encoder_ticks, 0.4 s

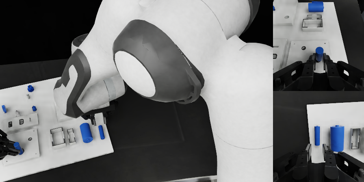R joints 60 18 -24 -137 15 153 153, 413 28 55, 0 -1 -100, -10 100 -1, 26. L joints 12 12 15 -151 -58 126 115, 346 297 47, 9 -68 -73, -99 -14 0, 15. Camera -200 -7 858, 66 -9 -74, -14 -99 0
2727,2254,1779,486,2219,3790,3787,26,2190,2187,2217,334,1385,3484,3361,15

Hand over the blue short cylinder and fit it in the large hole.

2727,2254,1779,486,2219,3790,3787,26,2190,2201,2214,343,1373,3488,3374,0
